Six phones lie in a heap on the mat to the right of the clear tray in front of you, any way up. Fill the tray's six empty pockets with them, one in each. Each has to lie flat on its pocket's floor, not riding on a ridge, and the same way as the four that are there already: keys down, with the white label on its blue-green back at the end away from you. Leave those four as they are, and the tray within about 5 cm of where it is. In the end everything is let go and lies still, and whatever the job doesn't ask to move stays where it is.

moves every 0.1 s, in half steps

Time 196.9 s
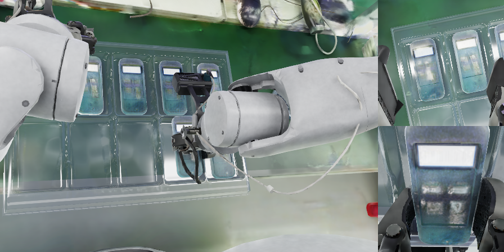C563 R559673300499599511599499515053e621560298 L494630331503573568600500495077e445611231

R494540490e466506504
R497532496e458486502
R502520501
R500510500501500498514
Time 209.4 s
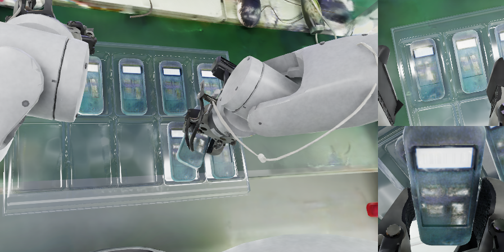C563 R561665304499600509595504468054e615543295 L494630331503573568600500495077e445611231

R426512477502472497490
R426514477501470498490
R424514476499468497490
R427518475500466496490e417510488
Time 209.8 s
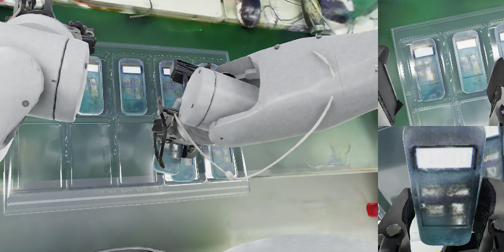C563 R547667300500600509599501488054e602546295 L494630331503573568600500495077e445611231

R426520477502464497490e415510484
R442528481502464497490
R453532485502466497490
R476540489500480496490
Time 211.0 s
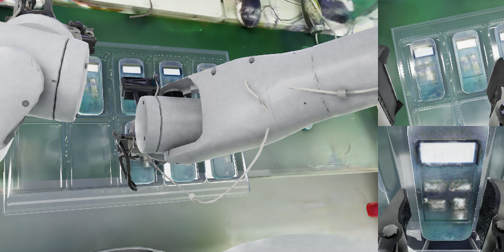C563 R536678297500599511599499513060e587554292 L494630331503573568600500495077e445611231

hold
R498486499
R498470499
R497454501
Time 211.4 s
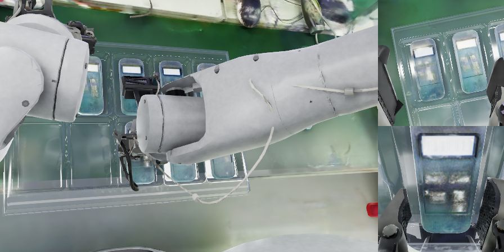C563 R536675296500599511599499513060e588552292 L494630331503573568600500495077e445611231

R499448502
R499466502
R498486503
hold
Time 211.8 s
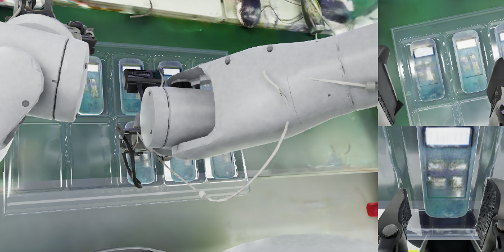C563 R536670297500599511599499513060e590547292 L494630331503573568600500495077e445611231

hold
R518488508500498500500
R536478518502496501500
R552476529503496499507
R561478534503498499507
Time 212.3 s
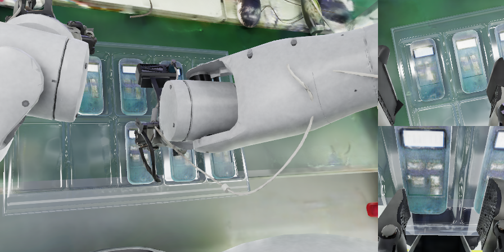C563 R543667300500599511599499516064e595543292 L494630331503573568600500495077e445611231

R563482535502498501507
R564484534502498501500e538462494
R566486533502498501505e536466493
R567486536
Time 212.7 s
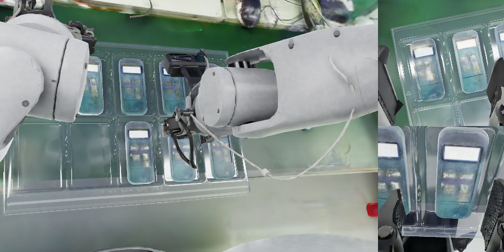C563 R555664306498599512598499519070e603537291 L494630331503573568600500495077e445611231

R565490535503498499505
R564490534
R565492532500498500500
R566492533
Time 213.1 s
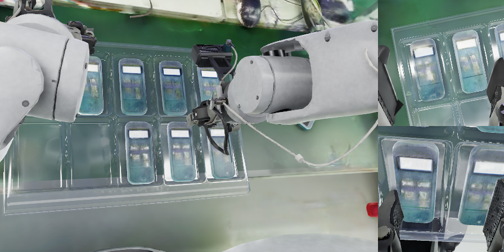C563 R568662312498599513598499521074e611533290 L494630331503573568600500495077e445611231

R566492533502498501500
R566494533
R566494533
R566496533503500499500
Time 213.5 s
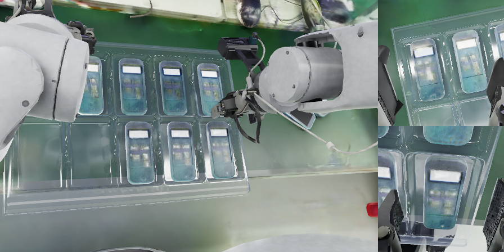C563 R580661318498599514597499523074e618531289 L494630331503573568600500495077e445611231

R564496534
R565496532502498501500
R565496535e543498492
R567496536
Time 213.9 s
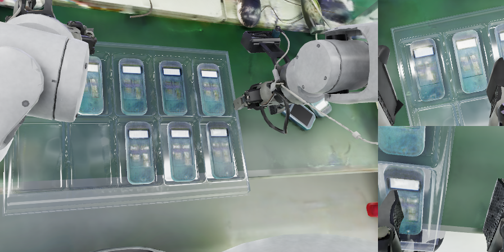C563 R593661325497599515597499525074e625530288 L494630331503573568600500495077e445611231

R564498534502500501500
R566498533
R566500533500498500500
R566500533
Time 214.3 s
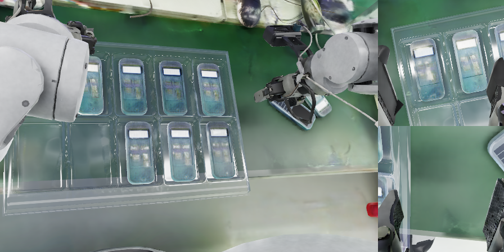C563 R605661331496599515596500527074e631531287 L494630331503573568600500495077e445611231

R566500533503498499500
R566502533
R566502533502498501500
R566504533
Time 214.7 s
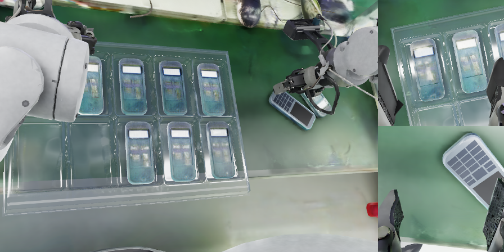C563 R617661337496599516596500529074e635532286 L494630331503573568600500495077e445611231

R568508529500500500500
R566508530503498499500
R566510530
R567510528500498500500e532526500
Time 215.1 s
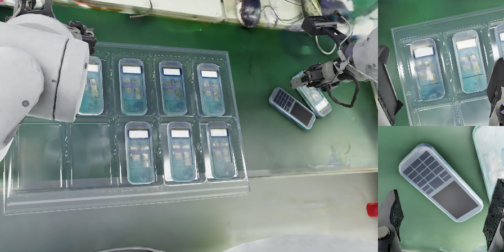C563 R630662343495598517595499531074e639535286 L494630331503573568600500495077e445611231

R543508517e523520499
R535510515502500501500
R532510516
R540510518500498500500
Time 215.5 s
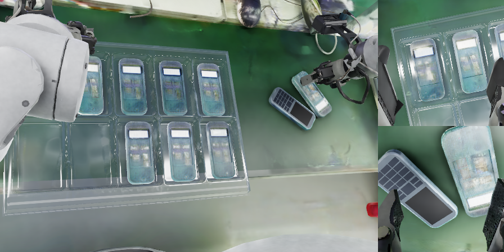C563 R637664347495598518595499532074e643539287 L494630331503573568600500495077e445611231

R526508510
R521508507
R518510505500498500500
R520510505
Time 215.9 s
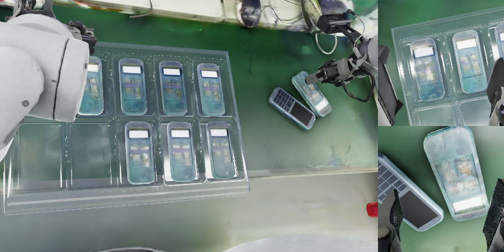C563 R641665349495598517594499533074e644541287 L494630331503573568600500495077e445611231

R518510505
R515508506502498501500
R514508503
R514508503
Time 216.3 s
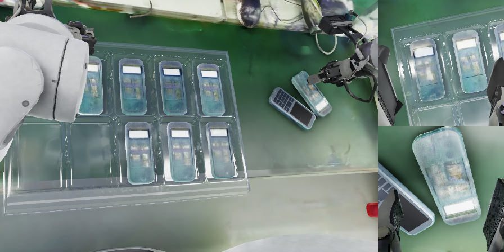C563 R643666350494598518594499534074e645543287 L494630331503573568600500495077e445611231

R514508503
R510506503
R504502500
hold
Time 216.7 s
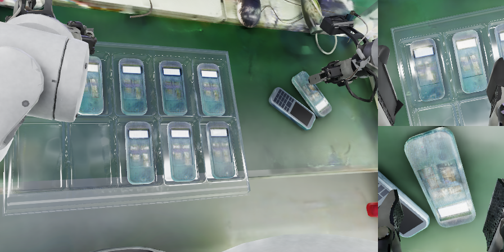C563 R645667351494598518594499534074e645545288 L494630331503573568600500495077e445611231

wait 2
R504514489497484498500
R507528479493468496500
R509540475491464495500
R507540479492464493500
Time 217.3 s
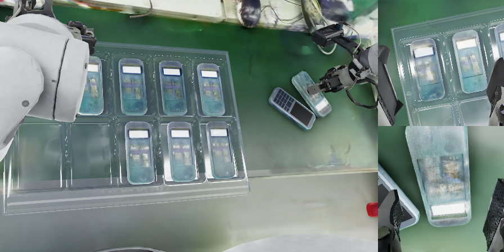C563 R646672347493599513585499553074e644548289 L494630331503573568600500495077e445611231

R505540487494474494500
R501540494495486497500
R499532497498494499500
R496524500
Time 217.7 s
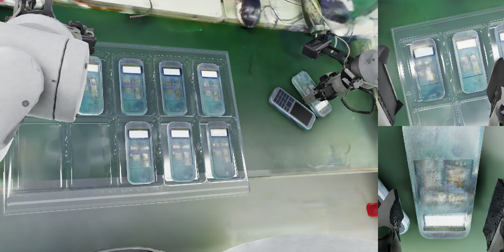C563 R647679346494599509580499561074e642553292 L494630331503573568600500495077e445611231

R496512503500498500460
R498504503500500500460
R496500503500500500460
R495500502500500500460
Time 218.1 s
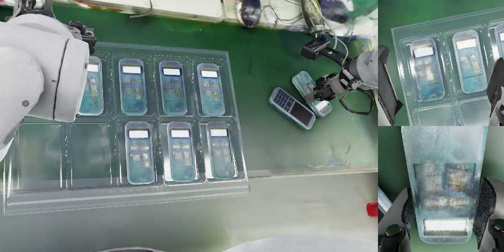C563 R647680346494599509579499561054e642554292 L494630331503573568600500495077e445611231

R495500502500500500460
R496500503500498500460
R497486501
R499470502
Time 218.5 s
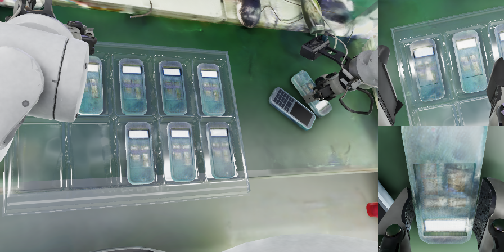C563 R646679346494599509579500561054e642553292 L494630331503573568600500495077e445611231

R501454503
R503448504
R502466501
R502486501
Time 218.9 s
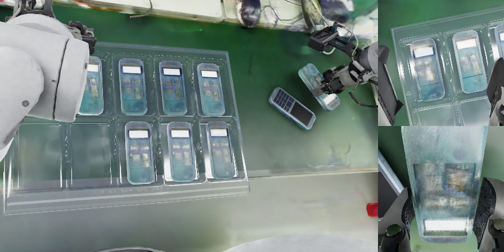C563 R646671346494599509579499561054e642547290 L494630331503573568600500495077e444611231

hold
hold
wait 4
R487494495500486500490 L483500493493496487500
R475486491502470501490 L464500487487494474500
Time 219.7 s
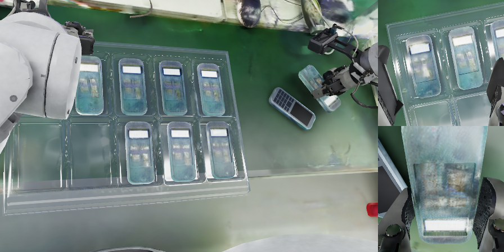C563 R645671345493599509574499567054e642546290 L493630330508575566600493496077e444611229

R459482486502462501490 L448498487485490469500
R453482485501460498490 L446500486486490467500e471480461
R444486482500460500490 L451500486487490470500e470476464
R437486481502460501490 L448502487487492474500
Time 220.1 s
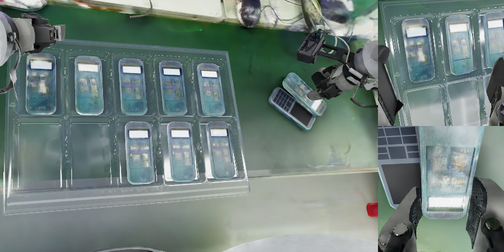C563 R637668342491599507553499585031e639541289 L484629326522578559596471503077e440608223

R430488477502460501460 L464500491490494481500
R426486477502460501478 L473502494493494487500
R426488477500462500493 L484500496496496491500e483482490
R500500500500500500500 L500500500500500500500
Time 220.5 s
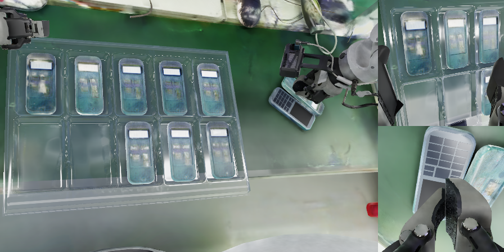C563 R625666337490599505532498595000e634537289 L480629326527578557593463507077e438607220

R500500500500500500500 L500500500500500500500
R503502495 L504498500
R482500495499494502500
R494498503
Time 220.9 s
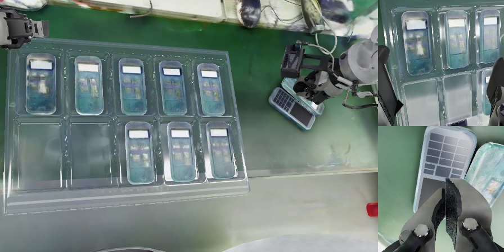C563 R626666337490599505532499595000e634537289 L480629325527578557593463507077e437606220

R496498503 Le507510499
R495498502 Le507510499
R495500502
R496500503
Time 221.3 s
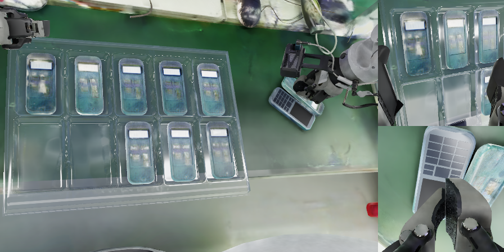C563 R626666337490599505531499595000e634537289 L480629326528578557592462507077e438607220

hold
hold
hold
hold
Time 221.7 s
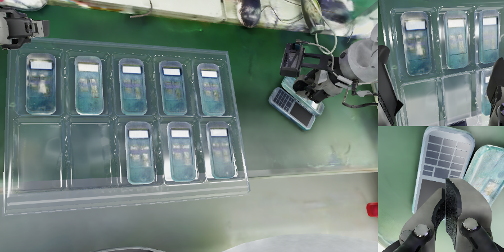C563 R625666337490599505531499595000e635537289 L480629326527578557592462507077e438607220

hold
R508482507505500512540
R517462514508500523540
R537470523511504529540
R542488528511504529540
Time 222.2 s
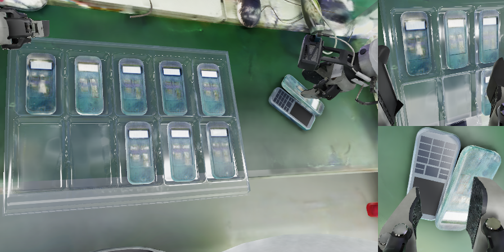C563 R627661341474596510530498595047e643537286 L480629326528578557592462507077e438607220

R541502521507504525534
R530514512505504516521
R520520509505502512507
R511520504503502511500
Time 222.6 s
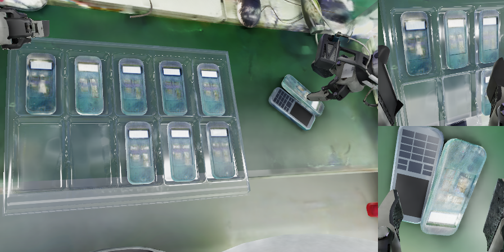C563 R632663344463592514531498595075e650543284 L480629326528578557592462507077e438607220

R512516502501502510500
R511514501501502507500
R510512503502502505500
R507512504503500506500
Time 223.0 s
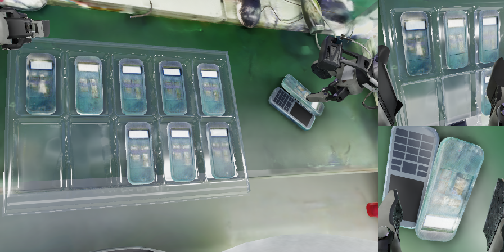C563 R633665345458589515531498595075e652547284 L480629326528578557592462507077e438607220

R510514503502500508500
R509512500
R507506499
hold
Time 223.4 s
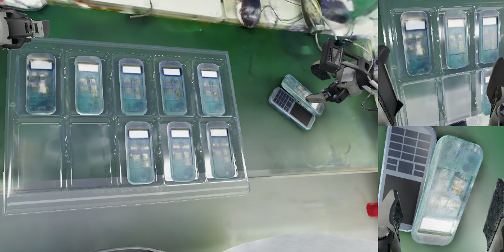C563 R634667345455588516531499595075e653550285 L480629326528578557592462507077e438607220

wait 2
R507506499488508493492
R512510500475514488492
R511512501472514484492
R513514501472514484500
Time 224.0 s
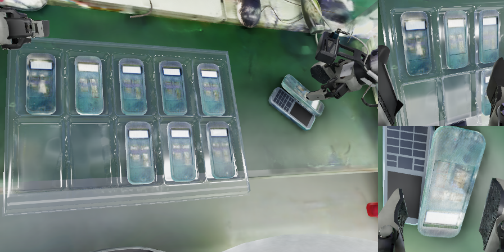C563 R636668345462592505541512590066e648552288 L480629326528578557592462507077e438607220

R513516498470516483500
R513518501470516483500
R510522499470514483500
R509526496471512482500
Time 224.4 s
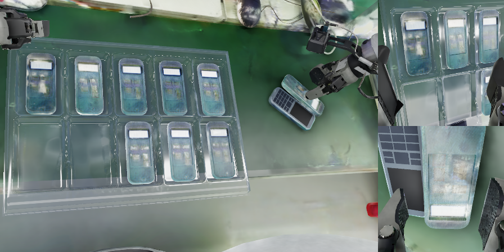C563 R638671344473596488554525580065e640558293 L480629326528578557592462507077e438607220

R501532494484506488500
R489534496
R498530492e516522495
R501522494e520518493
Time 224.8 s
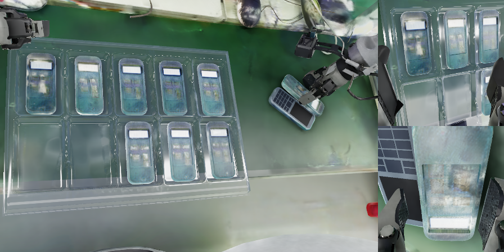C563 R637677343475596485556527578065e640565294 L480629326528578557592462507077e438607220

R498510499501502503460
R501504498500502500460
R503500499500500500460
R503500499500500500460
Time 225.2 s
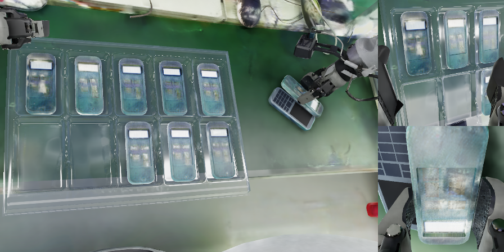C563 R637678343474595485556527578053e642565293 L480629326528578557592462507077e438607220

R503500499500500500460
R503500499500500500460
R500486500
R500470500
R501454503
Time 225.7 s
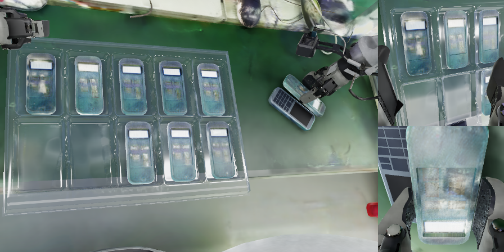C563 R637674342474595484555528578053e642563293 L480629326528578557592462507077e438607220

R503448504
R503466502e521476487
R503486502e519494490
hold
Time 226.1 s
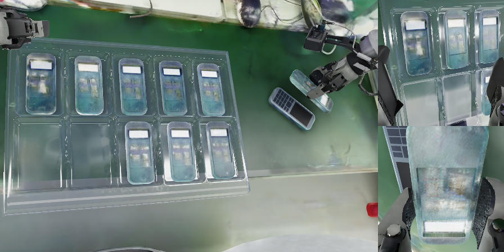C563 R637669342474595485556528578053e645559291 L480629326528578557592462507077e438607220

hold
hold
hold
R487494495503486499490
R474486490504470497490
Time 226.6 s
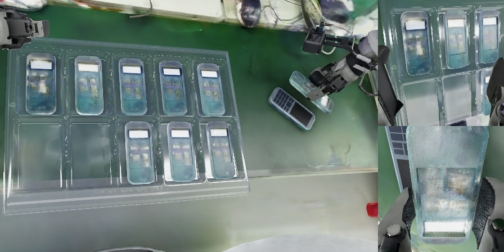C563 R637669341477596484551526582053e645557291 L480629326528578557592462507077e438607220

R454480488504462500490
R443480486506460501490
R436482480505460503490e504476493
R430482477505460503490e504478493
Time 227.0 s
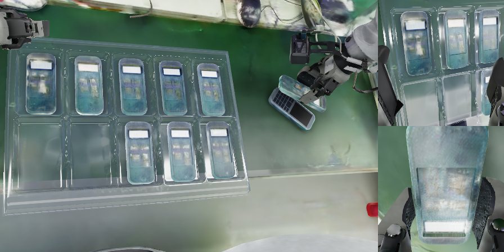C563 R627666338482597481525523594053e644552290 L480629326528578557592462507077e438607220

R426484477505462503490
R427488475506464501490
R425488474504464500490
R425488474503466502490
